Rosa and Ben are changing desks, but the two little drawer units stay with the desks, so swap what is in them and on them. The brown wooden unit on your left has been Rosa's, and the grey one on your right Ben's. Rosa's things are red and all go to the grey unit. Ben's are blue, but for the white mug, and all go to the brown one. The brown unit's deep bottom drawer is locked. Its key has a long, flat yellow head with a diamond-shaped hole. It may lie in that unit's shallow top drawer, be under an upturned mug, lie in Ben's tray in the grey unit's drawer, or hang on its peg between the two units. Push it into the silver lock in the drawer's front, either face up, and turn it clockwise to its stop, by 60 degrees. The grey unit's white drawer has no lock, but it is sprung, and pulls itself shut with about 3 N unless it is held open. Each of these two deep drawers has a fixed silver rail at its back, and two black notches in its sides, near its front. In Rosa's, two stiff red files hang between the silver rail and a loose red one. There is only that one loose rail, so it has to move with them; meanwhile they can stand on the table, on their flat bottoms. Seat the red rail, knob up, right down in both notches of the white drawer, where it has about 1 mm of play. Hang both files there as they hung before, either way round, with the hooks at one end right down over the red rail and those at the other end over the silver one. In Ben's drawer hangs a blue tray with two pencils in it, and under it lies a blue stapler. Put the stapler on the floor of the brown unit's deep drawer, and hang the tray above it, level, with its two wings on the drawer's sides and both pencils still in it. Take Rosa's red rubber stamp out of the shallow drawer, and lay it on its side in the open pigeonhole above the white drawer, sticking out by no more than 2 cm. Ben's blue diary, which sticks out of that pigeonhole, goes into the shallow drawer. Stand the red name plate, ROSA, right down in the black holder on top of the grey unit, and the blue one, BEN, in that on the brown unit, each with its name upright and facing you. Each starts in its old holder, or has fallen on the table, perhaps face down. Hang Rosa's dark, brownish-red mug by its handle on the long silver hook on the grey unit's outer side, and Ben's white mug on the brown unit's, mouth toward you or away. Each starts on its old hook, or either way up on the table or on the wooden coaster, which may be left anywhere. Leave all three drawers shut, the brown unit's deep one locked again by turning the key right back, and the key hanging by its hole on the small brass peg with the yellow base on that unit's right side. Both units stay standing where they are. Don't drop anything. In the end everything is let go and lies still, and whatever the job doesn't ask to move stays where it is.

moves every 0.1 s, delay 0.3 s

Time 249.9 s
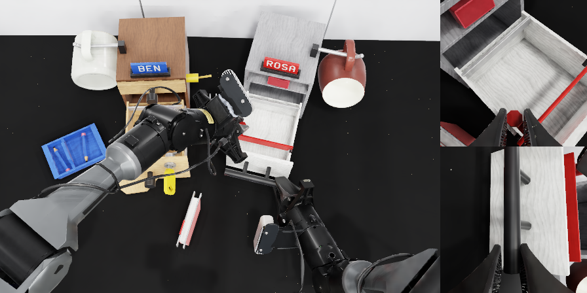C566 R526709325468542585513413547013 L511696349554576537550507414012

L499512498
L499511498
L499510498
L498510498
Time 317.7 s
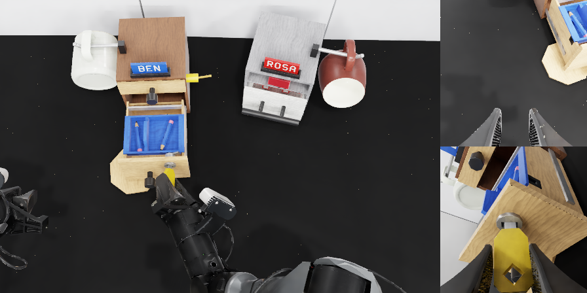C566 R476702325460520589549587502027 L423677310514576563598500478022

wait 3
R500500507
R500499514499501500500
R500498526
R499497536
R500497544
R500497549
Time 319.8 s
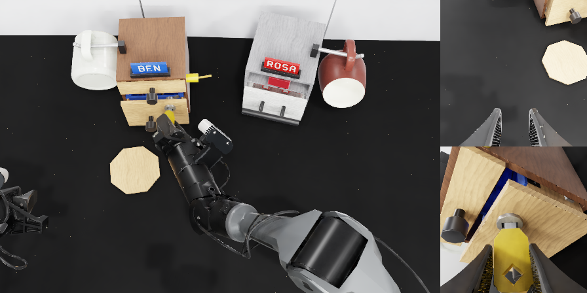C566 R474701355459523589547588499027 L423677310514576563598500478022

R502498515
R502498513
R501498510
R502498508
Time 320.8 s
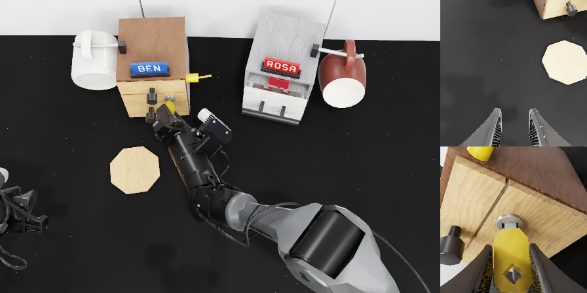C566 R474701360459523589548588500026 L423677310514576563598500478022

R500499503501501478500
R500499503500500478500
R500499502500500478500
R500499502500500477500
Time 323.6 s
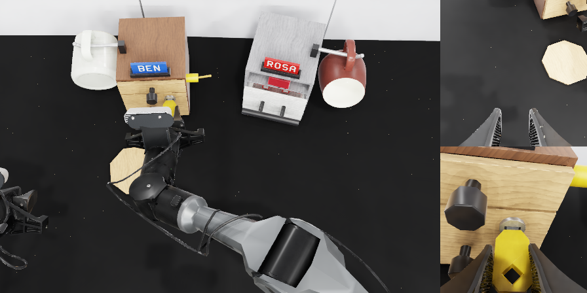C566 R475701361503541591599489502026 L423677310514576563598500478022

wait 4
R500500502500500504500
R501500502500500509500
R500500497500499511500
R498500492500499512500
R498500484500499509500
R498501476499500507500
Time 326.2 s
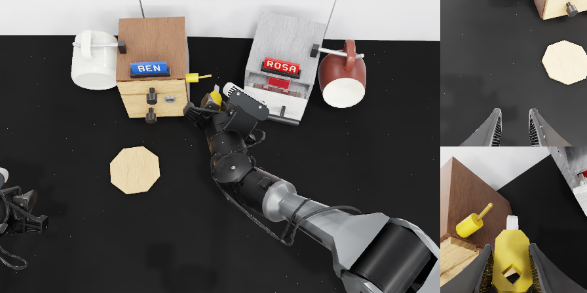C566 R498691361481548586576562483026 L423677310514576563598500478022

R500489516498503526500
R495492516497503525500
R492493511498502518500
R489493509499502516500
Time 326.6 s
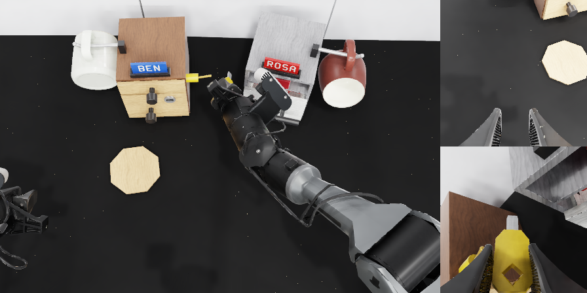C566 R503690368473545585556579476026 L423677310514576563598500478022

R487492508499501514500
R487491509499501514500
R488491508500501512500
R491491504501501509500
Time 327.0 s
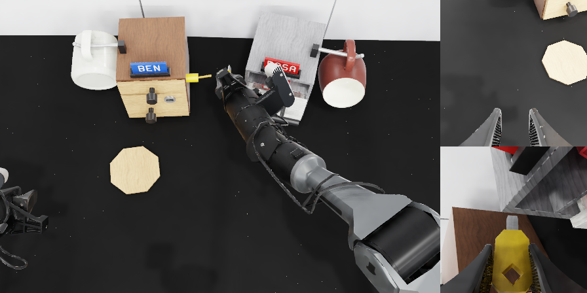C566 R503692372468543584539587470026 L423677310514576563598500478022

R491491503501501508500
R490490504501501508500
R489489505501501509500
R490490505501501509500
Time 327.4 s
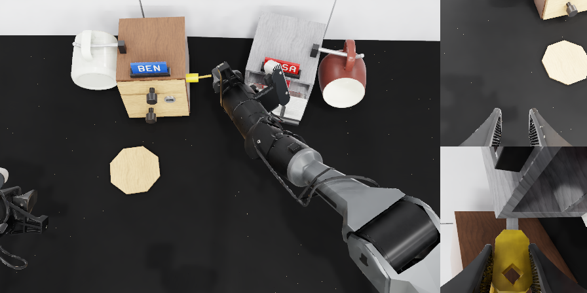C566 R501693374465542584530590468026 L423677310514576563598500478022

R492490502501500507500
R493490500501500505500
R494489499502500503500
R494489499502500503500
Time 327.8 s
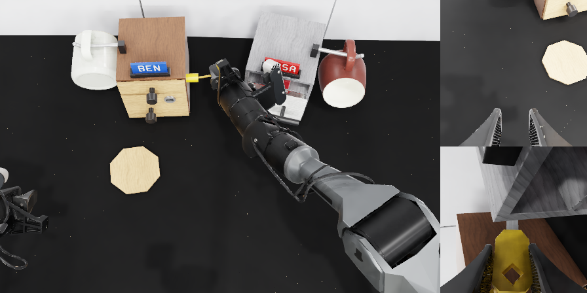C566 R499693376464541584524591466026 L423677310514576563598500478022

R494489499502500503500
R494489499502500503500
R495490499
R497492499
R498493499
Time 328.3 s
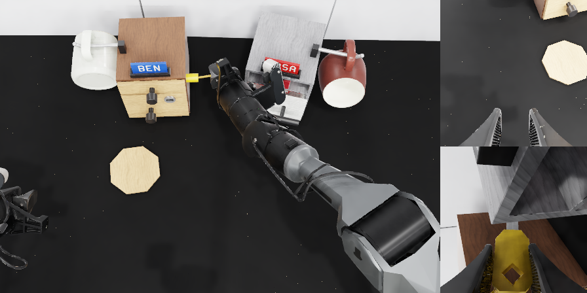C566 R499693377464540584523591466026 L423677310514576563598500478022

R498494499
R499494500
R500495500
R500496500
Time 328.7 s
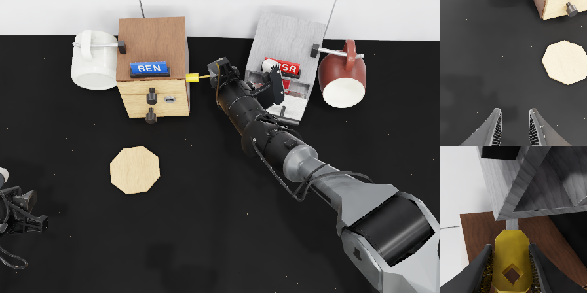C566 R498692376463540584521592466026 L423677310514576563598500478022

R500498500
R500499500
hold
hold
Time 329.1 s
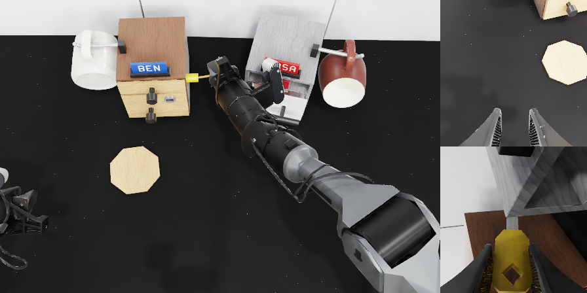C566 R498691377463539585521592467026 L423677310514576563598500478022

R497500499500499498500
R494500498499498496500
R494500498499498495500
R494502498498498495500
R496504498498498497500
R497505498498498498500
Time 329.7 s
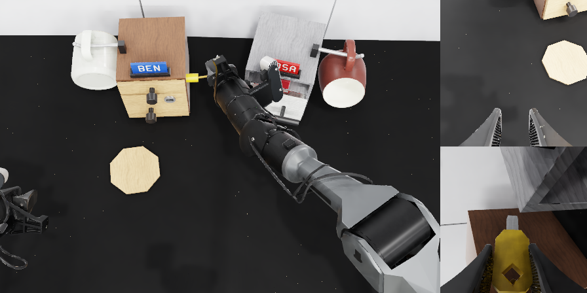C566 R497690377463538585523592469026 L423677310514576563598500478022

R496507497
R494507497
R492507498
R491507498
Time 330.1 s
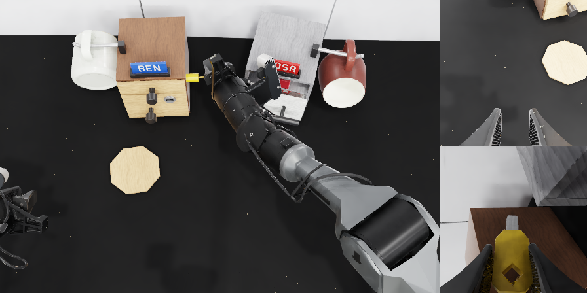C566 R496689377464539585526591469026 L423677310514576563598500478022

R490509498
R488512497497499499500
R487512497497499500500
R488512496497498500500
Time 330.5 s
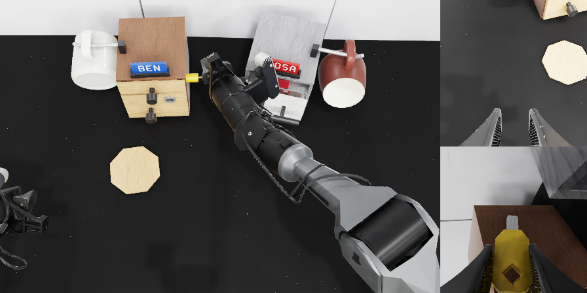C566 R495688377464538585526592470026 L423677310514576563598500478022

R487511495497497500500
R487511495497497499500
R487512494497497499500
R487511494497497499500
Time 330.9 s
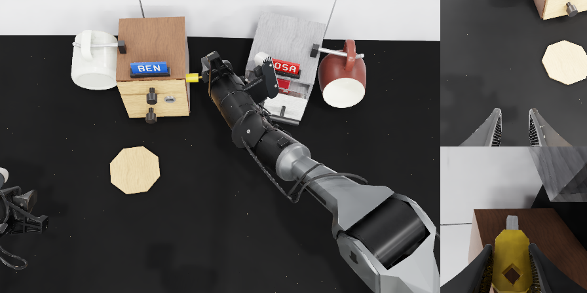C566 R495688377466538586525592469026 L423677310514576563598500478022

R488511494497497500500
R489509494497496500500
R489509494497496500500
R489509494497497500500
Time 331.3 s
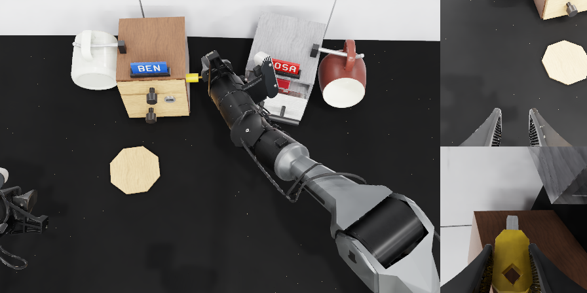C566 R496688378467538586525592469026 L423677310514576563598500478022

R489509494497497500500
R489508494498496500500
R489508493498496500500
R489509493497496500500
R490509493497496500500
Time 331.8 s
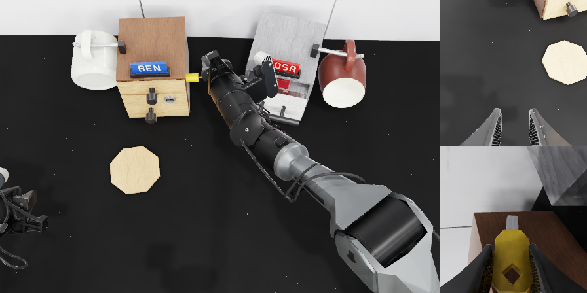C566 R496688378467538586525592469026 L423677310514576563598500478022

R490508493497496499500
R490509493497496500500
R490508493497496499500
R495508494497497500500
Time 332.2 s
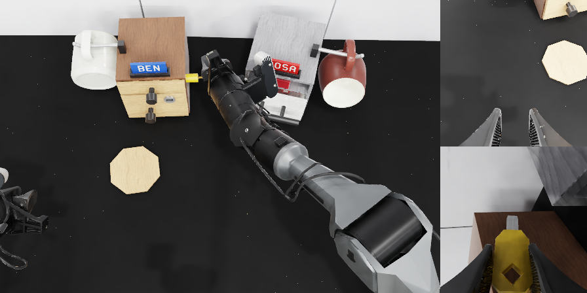C566 R496688378467538586525592469026 L423677310514576563598500478022

R498508494497497500500
R501508495497497500500
R502508495497497500500
R504508495497498500500
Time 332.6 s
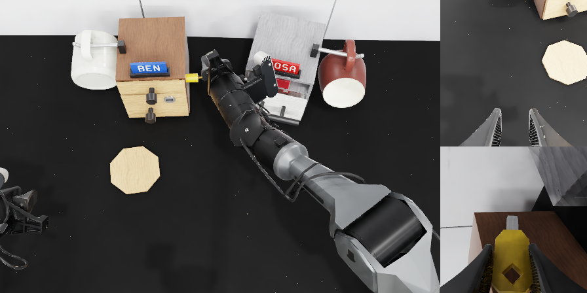C566 R496688378467538586525592469026 L423677310514576563598500478022

R508508495497498500500
R510508495497499499500
R510507496497499499500
R510504497
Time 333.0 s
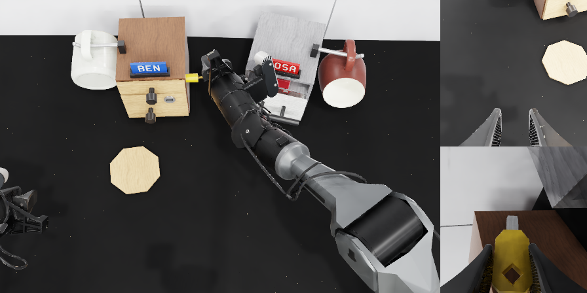C566 R495688378465537586525592470026 L423677310514576563598500478022

R509503498
R509502499
R513498503
R514497504501503500500
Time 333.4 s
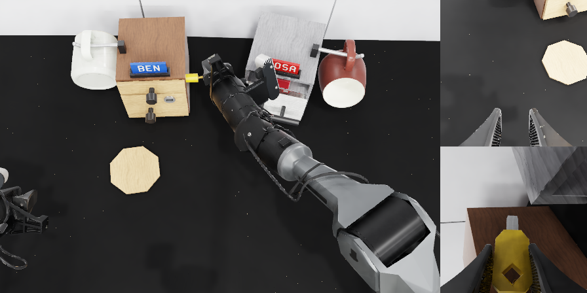C566 R495691376463540584526591468026 L423677310514576563598500478022

R513497504
R511498503
R508499503
R506499503
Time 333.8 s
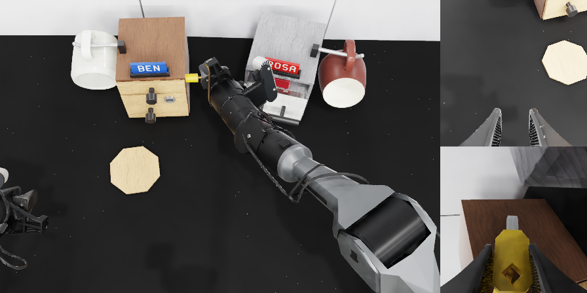C566 R494691376462541583527591467026 L423677310514576563598500478022

R503497503
R502496503
R501496502
R501497501
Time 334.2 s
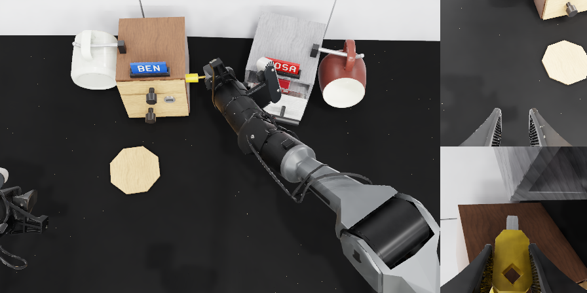C566 R496692375463542583527590466026 L423677310514576563598500478022

R500497501
R500498501
hold
hold
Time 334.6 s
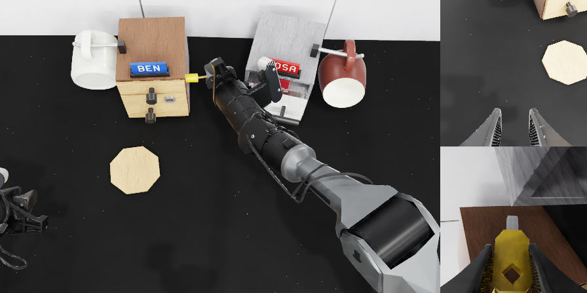C566 R497691376463541583526591467026 L423677310514576563598500478022

R499497501500500503500
R500496502500501506500
R500497502500501505500
R500498501500500503500
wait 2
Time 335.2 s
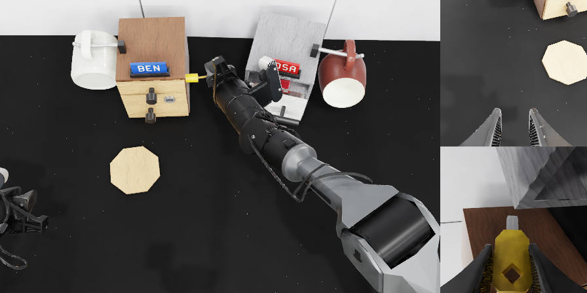C566 R497691376462540584523591467026 L423677310514576563598500478022

hold
hold
hold
R497502498
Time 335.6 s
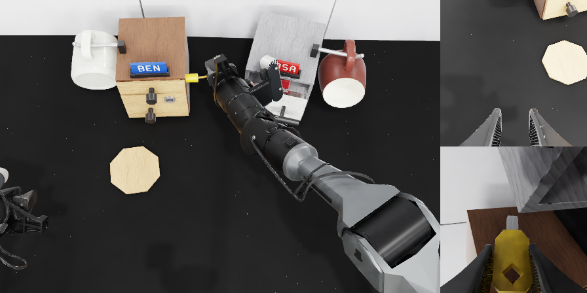C566 R497690377462539584522592467026 L423677310514576563598500478022

R494503498
R495502498
R496502499
R495502499
R492502499
R490502499
R489502499
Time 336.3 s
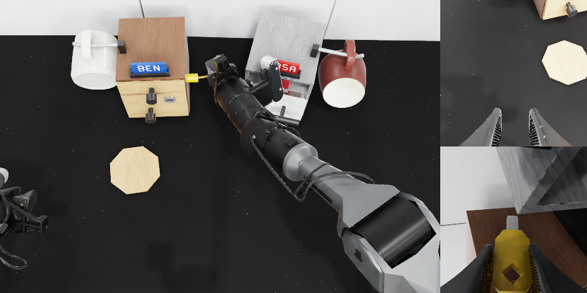C566 R497690377462539584521592467026 L423677310514576563598500478022

R488504500
R488506500
R488507500
R489505499
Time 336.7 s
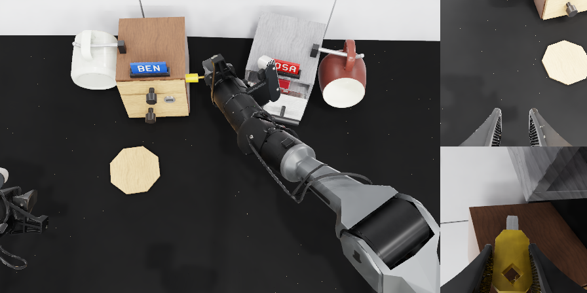C566 R496689376462539584521592467026 L423677310514576563598500478022

R489504499
R489503499
R489503498
R489503498
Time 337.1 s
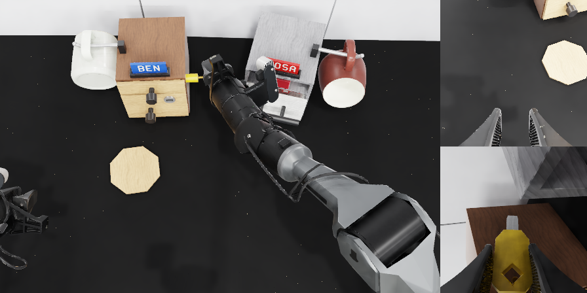C566 R495690377463539584521592466026 L423677310514576563598500478022

R490502498
R495502499
R500503501
R501502501
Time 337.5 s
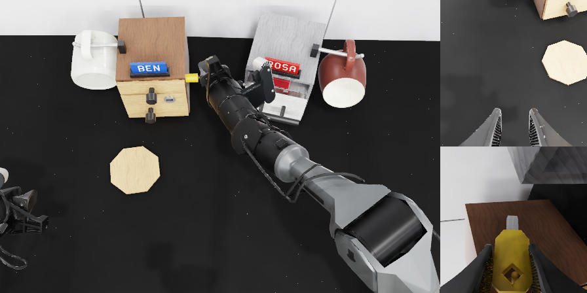C566 R493691376462539584521592467026 L423677310514576563598500478022

R501502501
hold
hold
hold
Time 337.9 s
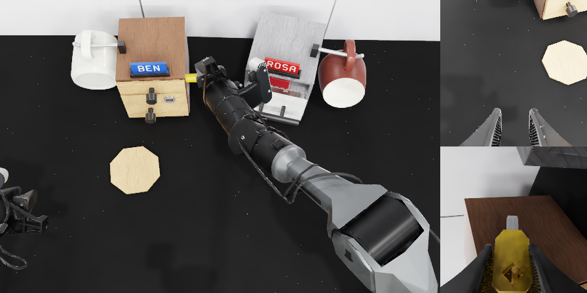C566 R492691376462539584522592467026 L423677310514576563598500478022

hold
R499501500
R496502500
R494502500
R493502499
R494501499
R496501499
